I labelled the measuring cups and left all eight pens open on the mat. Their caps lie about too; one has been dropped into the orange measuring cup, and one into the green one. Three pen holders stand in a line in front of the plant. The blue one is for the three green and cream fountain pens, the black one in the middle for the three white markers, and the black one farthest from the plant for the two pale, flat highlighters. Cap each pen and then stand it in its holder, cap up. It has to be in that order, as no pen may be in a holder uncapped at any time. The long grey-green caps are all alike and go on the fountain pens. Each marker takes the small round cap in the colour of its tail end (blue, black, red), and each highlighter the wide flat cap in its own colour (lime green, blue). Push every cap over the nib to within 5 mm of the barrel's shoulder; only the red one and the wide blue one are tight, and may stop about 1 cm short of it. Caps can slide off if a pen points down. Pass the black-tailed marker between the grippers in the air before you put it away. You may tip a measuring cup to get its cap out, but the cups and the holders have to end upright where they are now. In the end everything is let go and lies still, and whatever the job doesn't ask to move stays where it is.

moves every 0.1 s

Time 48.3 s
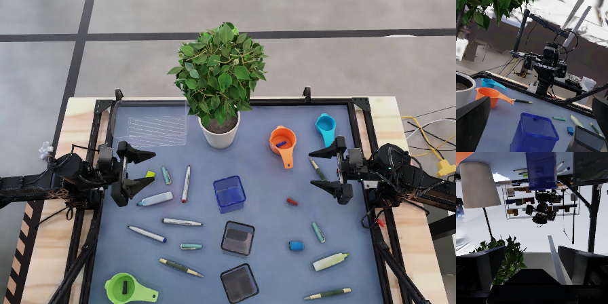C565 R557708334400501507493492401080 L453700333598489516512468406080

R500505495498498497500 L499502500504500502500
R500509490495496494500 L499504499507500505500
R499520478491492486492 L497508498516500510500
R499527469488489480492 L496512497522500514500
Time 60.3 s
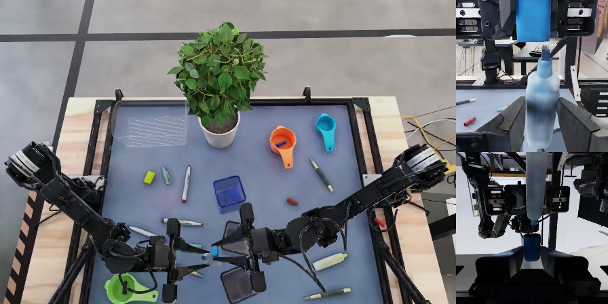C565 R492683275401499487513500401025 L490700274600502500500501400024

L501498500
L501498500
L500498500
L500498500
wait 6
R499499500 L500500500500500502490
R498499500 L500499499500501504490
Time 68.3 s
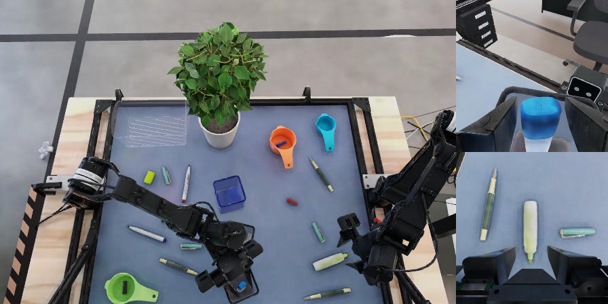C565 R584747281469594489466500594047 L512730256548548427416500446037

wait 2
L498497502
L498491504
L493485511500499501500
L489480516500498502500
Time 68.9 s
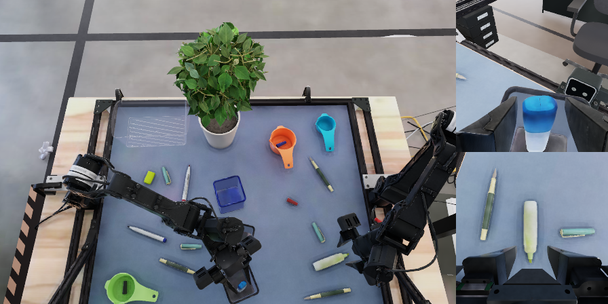C565 R584747281469594489466500594047 L511726259548549427417499445037

L481481525500493507500
L475486532500488512500
L467498541499479519500
L462507546499473524500
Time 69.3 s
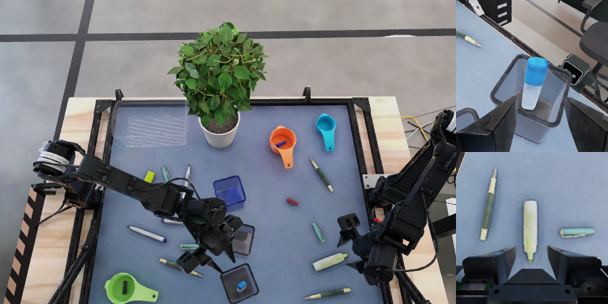C565 R584747281469595489466500594047 L499722273552558437432484429037

L458515551498467528500
L456517552497465529500
L456519552497464528500
L456518553497463527500
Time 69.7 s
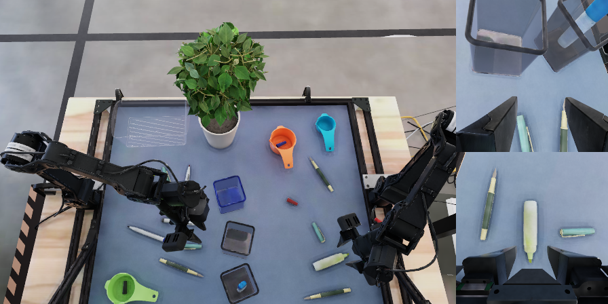C565 R584747281469595489466500594047 L482728294551577462484465408037

L455518553498463526505
L454517552498462525505
L454518552498462524500
L454518552499462524500
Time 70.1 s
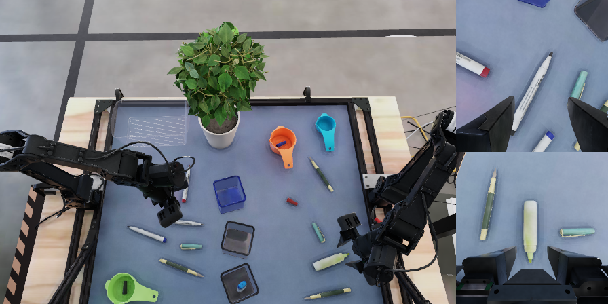C565 R584747281469595489466500594047 L463735316536592484545468417041

L453517552500462523500
L453517551500463522500
L456516548501465520500
L460514544501468519500
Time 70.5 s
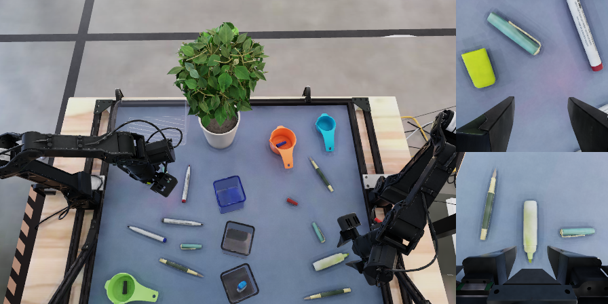C565 R584747281469595489466500594047 L447740333515599496583485446041

L469511533501476514500
L477507525501482510500
L488504513501491505500
L495502505501496503500
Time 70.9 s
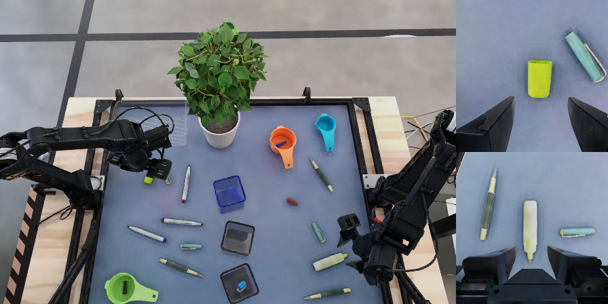C565 R584747281469595489466500594047 L437743344500600500595500470041

hold
hold
hold
hold
R498503499 L500504501
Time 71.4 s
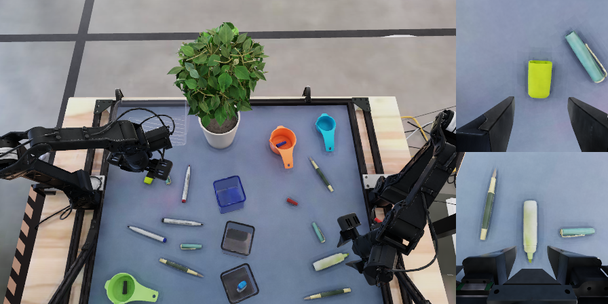C565 R584747281469595489466500594047 L437744344499600500595501470041

R497506498 L500508501
R496513498 L500514500500501500500
R494516497 L500519500
R494517497 L500522500
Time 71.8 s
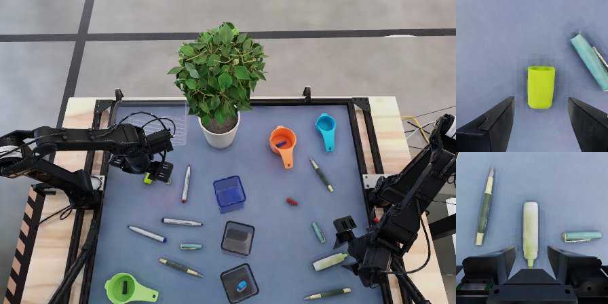C565 R582752280469594489466500594047 L437750344499600500595501470041

R494516497 L501523500499501500500
R496512498 L500517500
R498508500 L500511500
R499503500500500499460 L500505500500500500460
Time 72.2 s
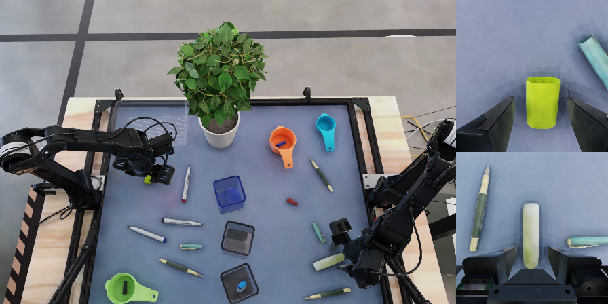C565 R580756280469595489466500594040 L437756345499600500595501468036

R500501500500500499460 L501502500501500499460
R500500500500500500467 L500501500500500499471
R500501500500500500477 L499501500500500500476
R500501500500500500477 L499501500500500501476
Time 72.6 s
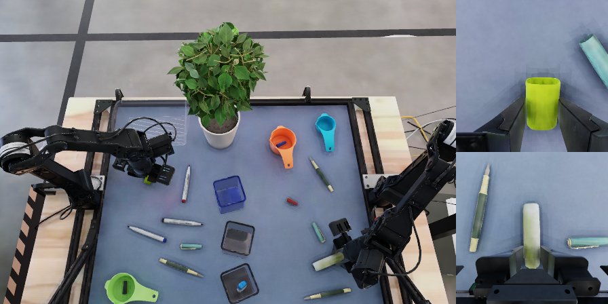C565 R580756280470595488466501594024 L437756344500600500595500469024

R500500500500500500477 L500501500500500500476
hold
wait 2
R500495500 L499496499
R500491500500501500490 L500491499
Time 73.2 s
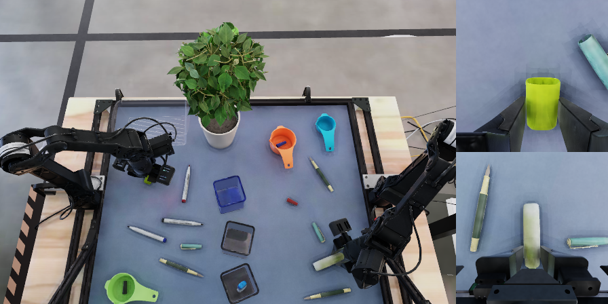C565 R580755280470595489466500594024 L437755344500600500595500468024

R496483499497507501490 L507482495503497497490
R492478499495512502490 L513475490505494495490
R486473498490521504490 L524468481507490489490
R481471497486527506490 L531464475508486485490
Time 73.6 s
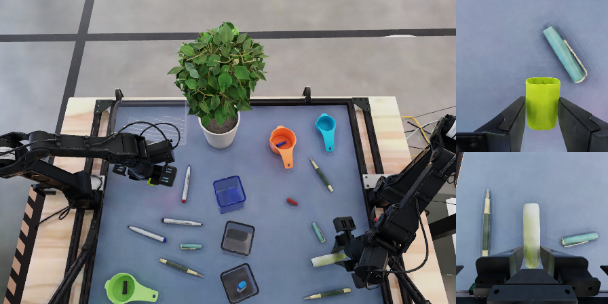C565 R577747279464592487486508599024 L444745339509599508597493477024

R477473497481534506490 L539464468507482479490
R475475497478538506490 L543464464505481475490
R474476496476539506490 L544464463501481473490
R473475496475539507490 L545463463498481471490
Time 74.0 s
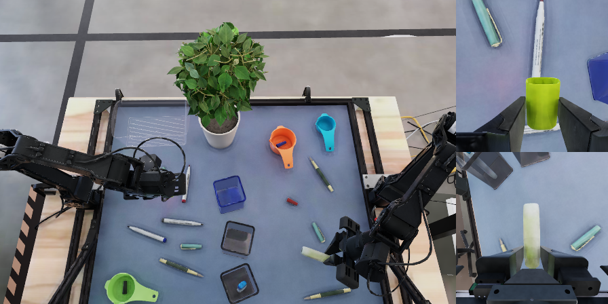C565 R567737278448584484534537586024 L461731325539590520592460501024

R473475497472538506490 L545464463494481470490
R474476497471537506490 L545463462491482469490
R474476497470536506490 L545463463486483469490
R474475497469535506490 L545463462483485469490
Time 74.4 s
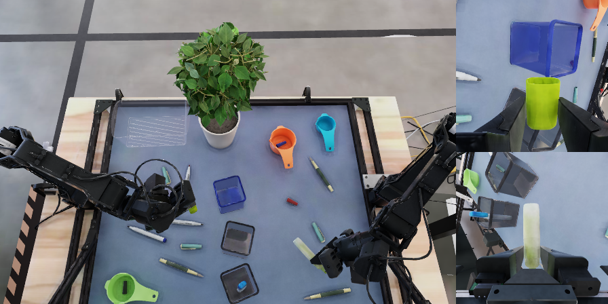C565 R558729276434573484561565546024 L477718311565573523568431525024

R473476498468534506490 L544463463478487470490
R473475497467533507490 L544462463476488470490
R474476497465532507490 L544463463472490470490
R474475497464531507490 L544462462469492471490
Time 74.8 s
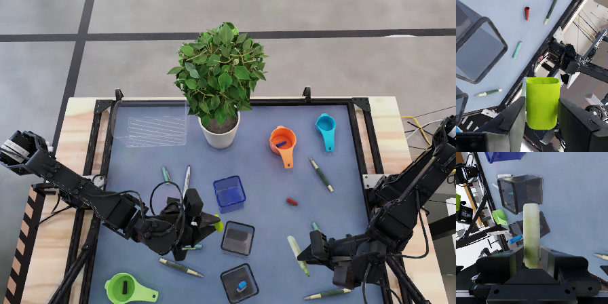C565 R547719275421560488561577483024 L495705296587546517529424558024

R475476498463530507490 L543462462465496472490
R475476498462529508490 L542461462463498473490
R475476498461527509490 L539463464463500476490
R474475497460526509490 L538465467464501479490
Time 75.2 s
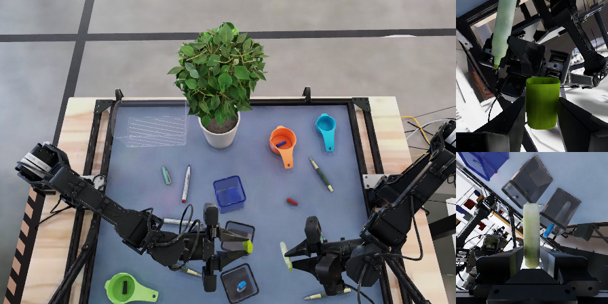C565 R535709274410544496530553421024 L514689278599513504501462592024

R477478498464523509490 L529474474471502485490
R480480499467520508490 L522479481477503488490
R486485499476514506490 L512489489487502494490
R489489499483509505490 L506495495494501497490
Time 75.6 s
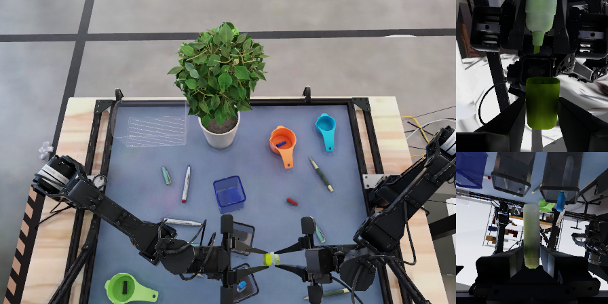C565 R528702273406534503503518402024 L522682271600500500500488599024

R494495499492504503490 L502498498
R498497499496502501490
hold
hold
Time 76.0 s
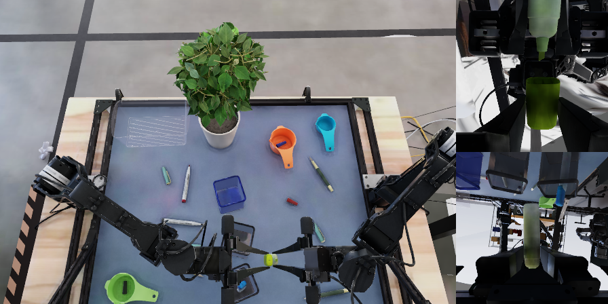C565 R527701273406533504500513401024 L523682271600500500500489599024

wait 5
L501500500
L503500501
L506499499
L509498499502500501490
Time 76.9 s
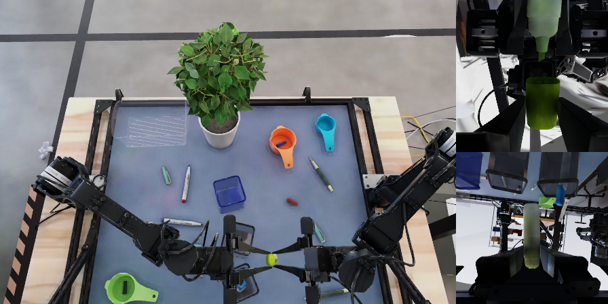C565 R527701273406533504500513401024 L524682271600500500500489599024

L510499500
L511498500502500500490
L509501501
L506502501501500500490
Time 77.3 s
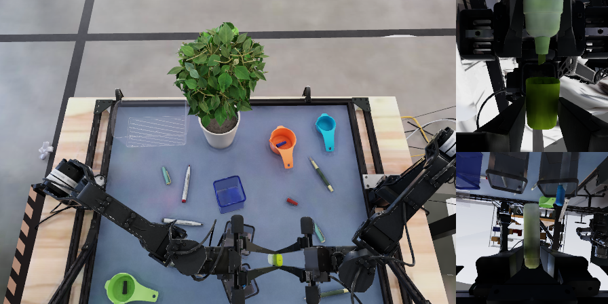C565 R527701273406533504500513401024 L528682271600500500500487599024

L503508501
L502510501
L501514502
L500517502
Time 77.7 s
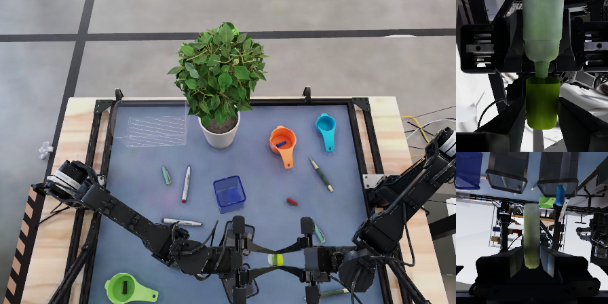C565 R527701273406533504500513401024 L529686272600501500500486599024

L500519502
L501520502501500500490
L501519502502500501490
L501518502
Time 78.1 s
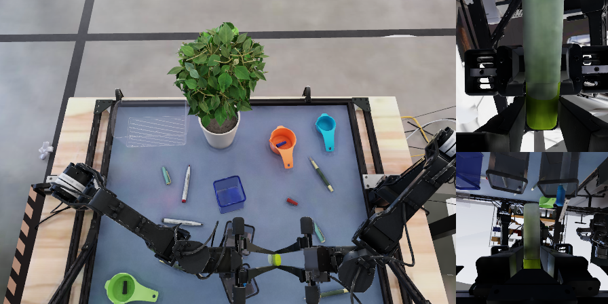C565 R527701273406533505500513401024 L529693272600500500500485599024

L501513501502500501490
L501512502
L500510501
L500508500
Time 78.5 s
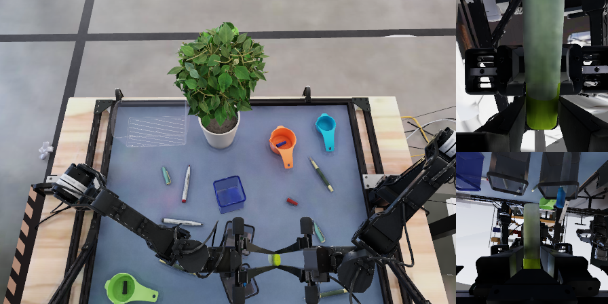C565 R527702273406534505500514401024 L529694272600499499500485599024

L500507500
L500507500
L501506501
L501507501
L500507500
L500507500
L500507500
L501507501
L500506501
L500503500
L500500500500500501514
L500497500
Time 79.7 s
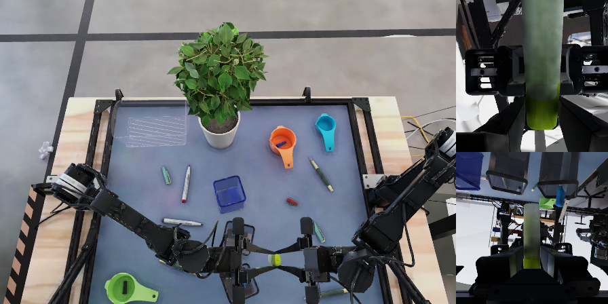C565 R527701273406533505500513401024 L529693272600499499500485599025

L498498500499500501522
R499504501 L495494500499500500512
R493501497501497498490 L484494501501500500506
R487495493500495497490 L476499502505500502500
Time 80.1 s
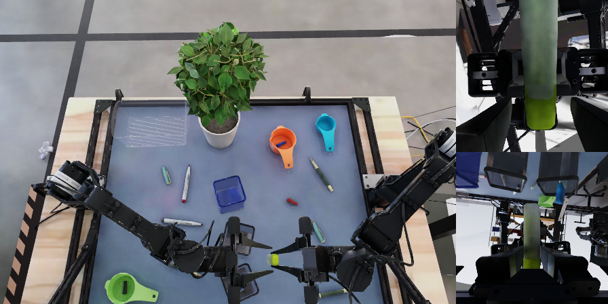C565 R526700273406533504500512401024 L526693273600501500501485599046

R478490485499491496490 L461502506515501506500
R471488481498488495490 L450502510523502508500
R464492476497484494490 L446507514533504512500
R461497472496483494490 L447509516539506515500
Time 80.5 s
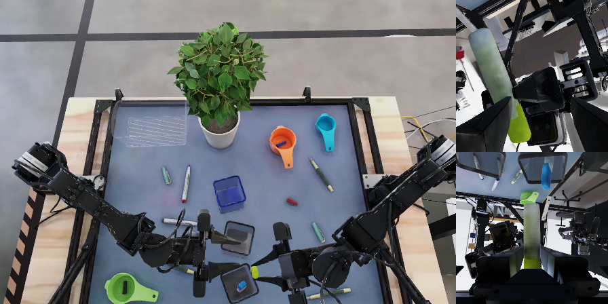C565 R513696264410540485520507402024 L505694277599515498510451586046

R464512475496484495490 L456514517542509516500
R468521477497485496490 L463518517543511517500
R477533484498489498490 L474523516541513517500
R485537489498493499490 L479525514540515517500
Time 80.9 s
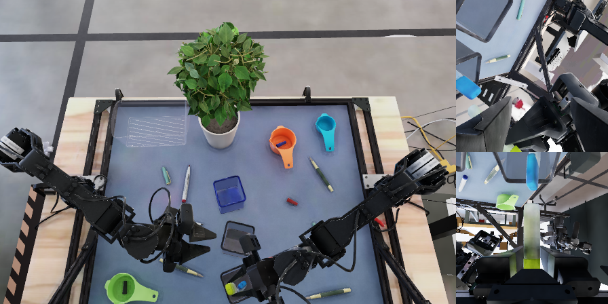C565 R501706257416543468537502407024 L491701284592540498537417542046

R495544496499497499490 L483526515538517517495
R501545499 L483526514536520518495
R504542500 L483527515534521519495
R504536501 L483526514533523519500
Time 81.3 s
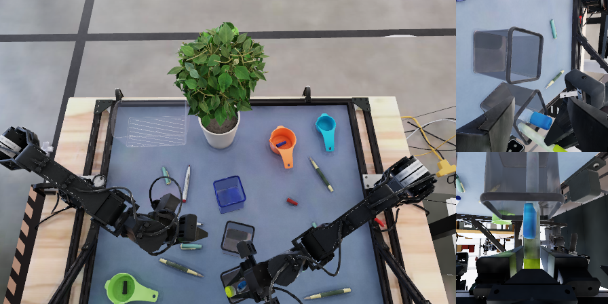C565 R502722256417544466538501408024 L484712290577563499563423486041

R503526501 L483525514530525519500
R502519501 L483526515528526519500
R501511501 L482526514525528519500
R501507501 L482526514523529520500
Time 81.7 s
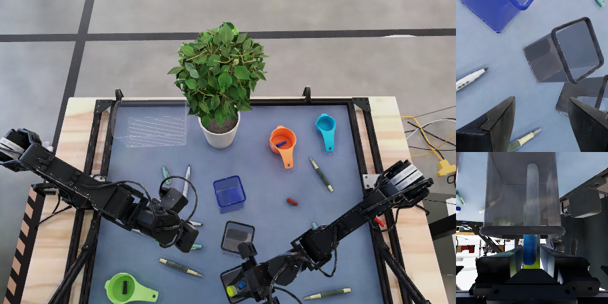C565 R503728257417543466538501408024 L477722296557582501565456438040

R500503500500499500515 L482526514520530520500
R500502500500500500515 L483526514518530520500
R500502500500500499513 L482526515515531520495
R501502501 L482525515512532521495
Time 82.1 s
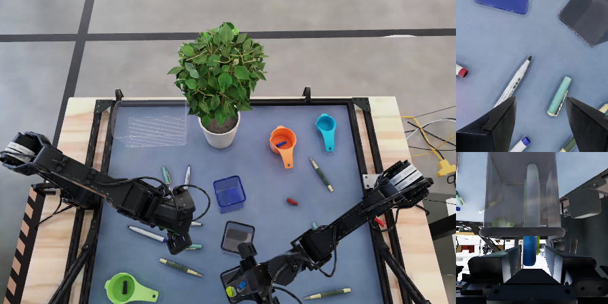C565 R503729257417544465539501408038 L470732302532595502539489408038

L482525514509532520495
L483525514506532520500
L486521512503527517500
L488517510501522514500
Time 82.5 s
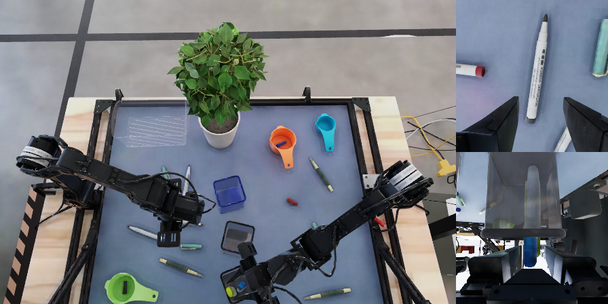C565 R503729257417544466539501408038 L464741307506600501500501400034

L492510506500514508500
L495506504500508505500
L498503501500503502500
hold
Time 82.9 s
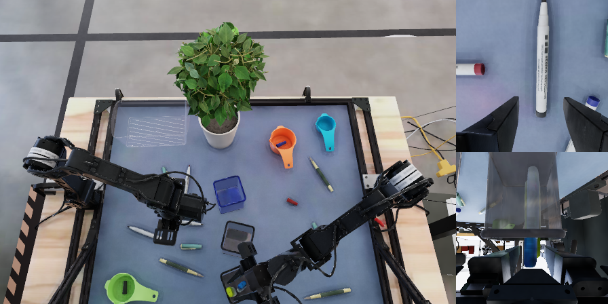C565 R503729257417544466539501408038 L462744308500600501489501401034

hold
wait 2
L500504500
L500507500
L500514500
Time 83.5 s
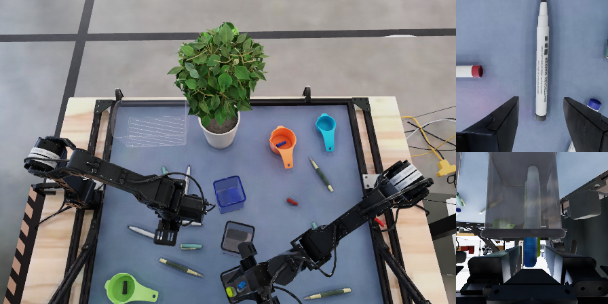C565 R503729257417544466539501408038 L462746308500600501489501401034

L500520499
L500523499
L500522499
L500516500
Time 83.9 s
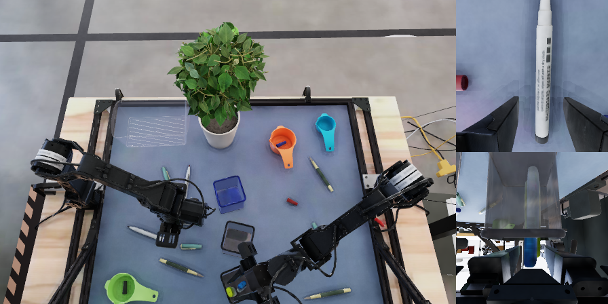C565 R503729257417544466539501408038 L461754308500600501489501401034

L500511500
L501505499500500500466
L500502500500500500466
L500501500500500500478
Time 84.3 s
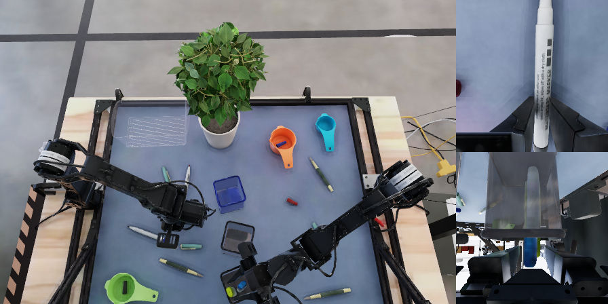C565 R503729257417544466539501408038 L461756308500600501489501401011

L500500500500500500490
L500500500500500500490
L500500500500500500490
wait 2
R503496500 L501496500
R505493502 L501491500
R510485506 L509480498498500494490
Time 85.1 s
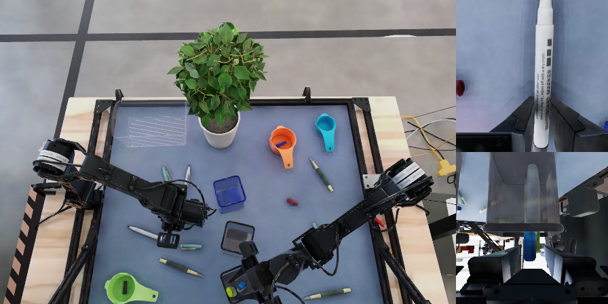C565 R503728257417544465539501408038 L462755308500600501489501401011

R515478510 L515471496497500489490
R518470520500501501500 L528461493495501480490
R519467529500502502500 L538455491493502474490
R517465541500503503500 L547451489492503468490
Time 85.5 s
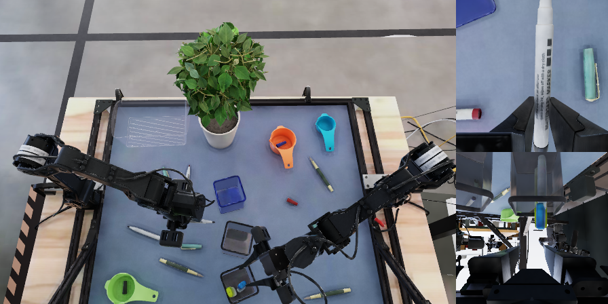C565 R511714266416542467537501407038 L474738305529595492487496401011

R516466548499503503500 L553450488492503464490
R521467549499503503500 L555452487492503462490
R527467545499503503500 L555453487492503462490
R537469536499504504500 L556457487492503462490
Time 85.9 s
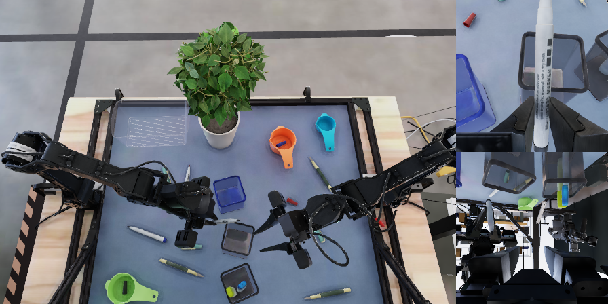C565 R520700285412537470533501405038 L497720299572567480480493402011

R544470529499504504500 L558460486493503462490
R542476520500503503500 L559465486494502462490
R537480516500502502500 L558467487494502463490
R524488510 L548473488495502469490
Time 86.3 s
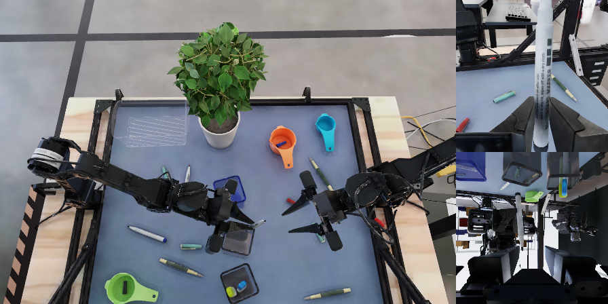C565 R535690292410533473529502404038 L520707294594521473474496404011

R514493506499501501500 L539477490497501474490
R506497502 L525485495498500484490
R502499501 L515491496499501490490
L507495498499501496490
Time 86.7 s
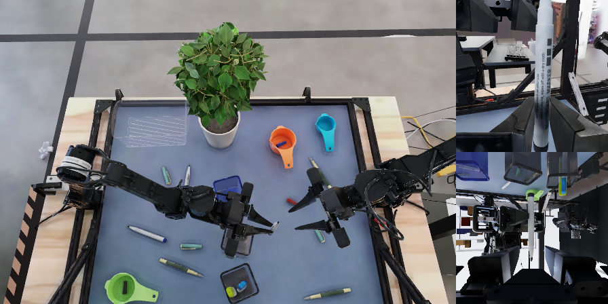C565 R538689294409532474528501404038 L529702291596501472472499404011

L502499500
hold
hold
hold
R497500499
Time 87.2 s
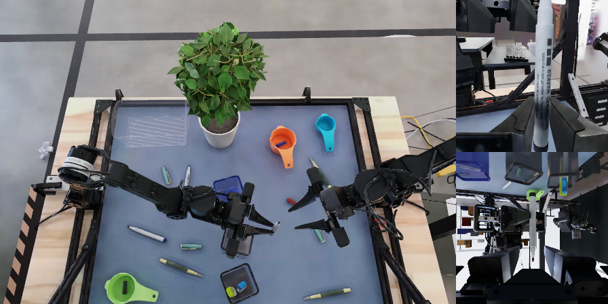C565 R538689294409532474528501404038 L530702291596501472472499404011

R494502498
R489504496
R485505495
R481505494
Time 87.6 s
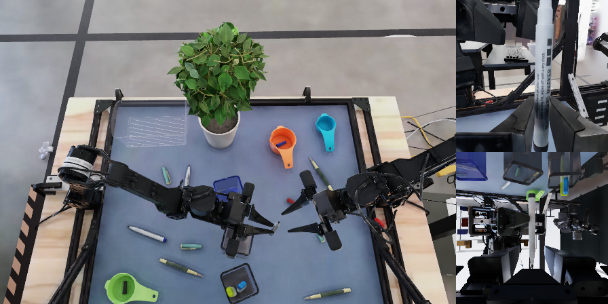C565 R533691292409533474528501404038 L530702291596500472472499404011

R480506494
R485505496
R489503497
R493501498
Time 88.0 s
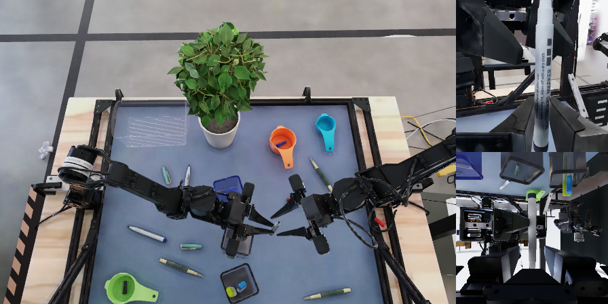C565 R528693291409533474528501404038 L530702291596500472472499404011

R496501499
hold
hold
R500500499500500500463
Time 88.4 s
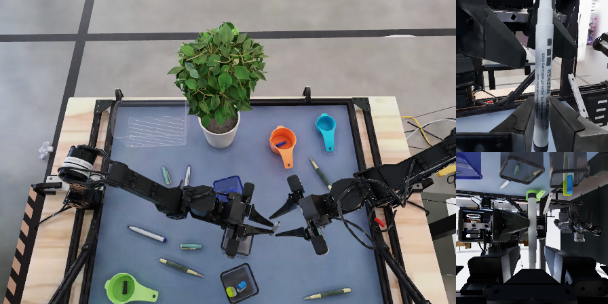C565 R527693290409533474528501404031 L530702291596500472472499404011

R500500499500500500463
R500499500500500500476
R500499500500500500491
R500500500500500500491
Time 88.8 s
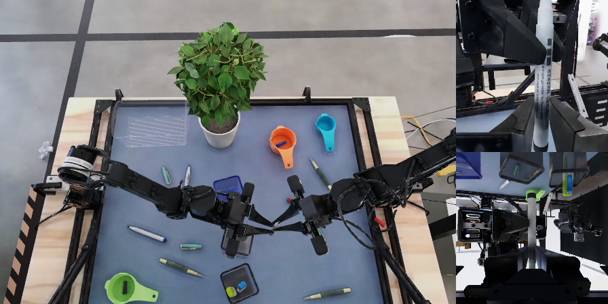C565 R527693290409533474528501404010 L530702291596500472472499404011

R500500500500500500491
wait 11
L499499501500500499526
L498500501500500500526
L489501502501500501521
L481500503501501501505
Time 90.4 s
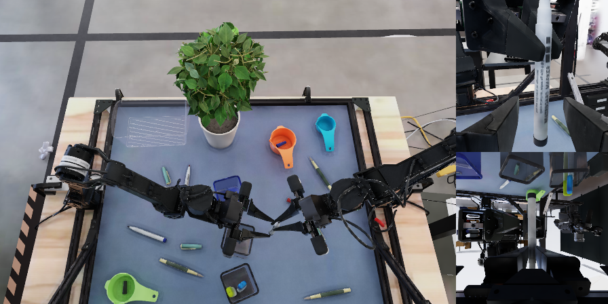C565 R527693290409533474528501404010 L528702292596501472472499404035

L467503501504503506500
L456503498506506510500
L446504492511510515500
L440507486514513520500
